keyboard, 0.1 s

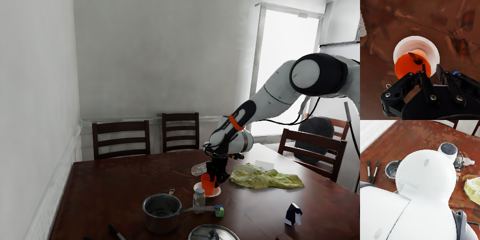R 193 520 917, -8 99 10, 59 13 -80, 30. Camera 602, 1 22 97, 100 -5 0

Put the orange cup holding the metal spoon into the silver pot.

-
